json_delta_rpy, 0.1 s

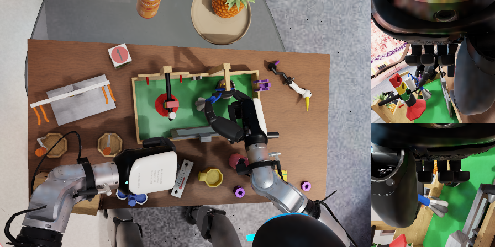R 343 -13 257, 46 74 -50, -75 62 22, 13, tips -30 -81 202, -27 -111 211, -11 -72 124, 12 -75 124, 33 -86 130. L 210 116 315, 19 -36 -92, -14 -93 34, 32, tips 3 78 200, 4 127 207, 10 76 122, 32 81 120, 54 87 122. Camera 314 189 1016, -4 -18 -98, 3 -98 18

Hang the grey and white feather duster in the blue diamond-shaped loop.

{"right": {"position": {"x": 3.9, "y": -3.6, "z": 0.0}, "rotation": {"roll": -0.3, "pitch": -0.1, "yaw": 0.4}, "grip": 0.00}, "left": {"grip": 0.28}}
